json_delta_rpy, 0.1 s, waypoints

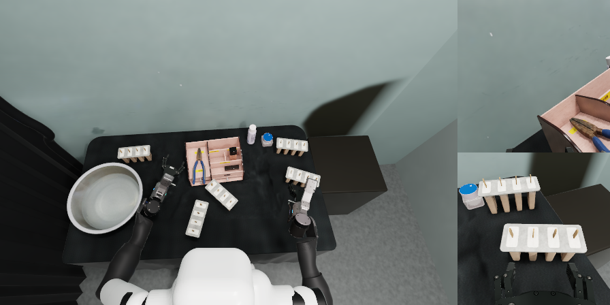R 446 -361 136, 79 -28 -55, -33 -94 0, 72. L 594 230 146, 95 -31 -8, -31 -87 -38, 72. Camera 54 -21 1227, 47 -1 -88, -2 -100 0

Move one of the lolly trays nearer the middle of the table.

{"right": {"position": {"x": 22.2, "y": -14.5, "z": -42.3}, "rotation": {"roll": -0.1, "pitch": 0.0, "yaw": 0.2}}}
